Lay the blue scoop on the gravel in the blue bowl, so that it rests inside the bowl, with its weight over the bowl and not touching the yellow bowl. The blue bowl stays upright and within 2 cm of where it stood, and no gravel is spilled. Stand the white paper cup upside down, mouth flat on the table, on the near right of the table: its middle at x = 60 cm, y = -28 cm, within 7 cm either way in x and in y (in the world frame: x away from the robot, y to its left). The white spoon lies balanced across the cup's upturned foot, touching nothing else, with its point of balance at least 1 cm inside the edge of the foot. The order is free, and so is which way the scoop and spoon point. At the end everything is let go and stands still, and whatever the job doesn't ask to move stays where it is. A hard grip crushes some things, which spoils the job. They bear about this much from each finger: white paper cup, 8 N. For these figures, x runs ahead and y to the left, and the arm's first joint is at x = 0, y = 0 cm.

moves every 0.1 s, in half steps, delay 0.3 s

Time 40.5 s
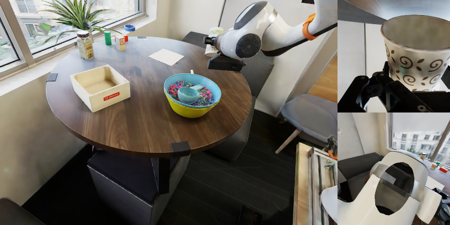C542 R562580468498534594400499498072e612495328

R500510474
R502514464
R503516456
R503518450
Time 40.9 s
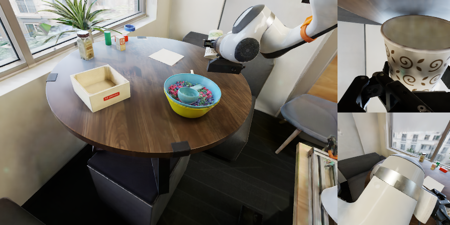C542 R562582467498534594400499498072e611496328

R504522448493500501500
R507524447493500501500e543472500
R509528447493500501500e542474502
R509524456493500501500
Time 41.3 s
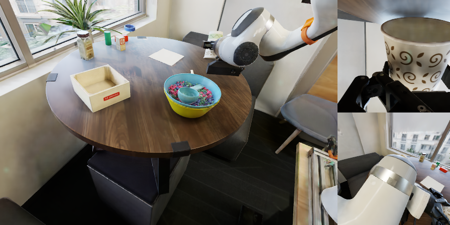C542 R561583464498532595400500498072e611495327

R510520465493500501500
R512516475493500501500
R512512481
R511510483
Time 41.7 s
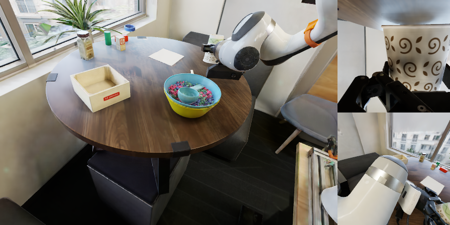C542 R561584460498533594400500497072e613493326

R509508484
R509504489
R507500494
R505500498
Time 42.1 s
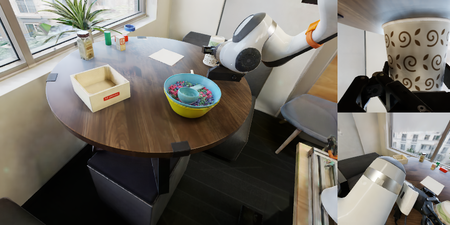C542 R561586458497534594400500497072e615492326

R504498502
hold
R500498504
R498498504
